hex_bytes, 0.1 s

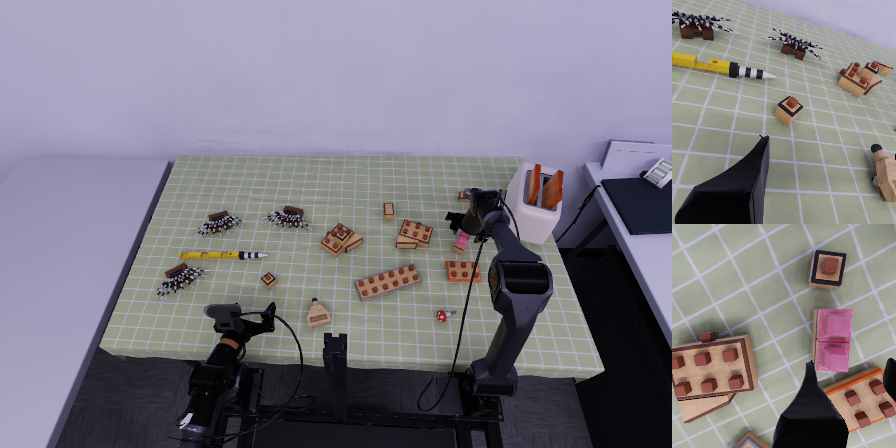R 365 924 599, 10 97 21, 88 1 -48, 55. L -235 904 369, 21 44 87, 96 -27 -10, 100. Camera 1016, -2 82 57, 100 2 0

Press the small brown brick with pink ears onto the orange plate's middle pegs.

80C7F983D8007E681475E800800800800800800000
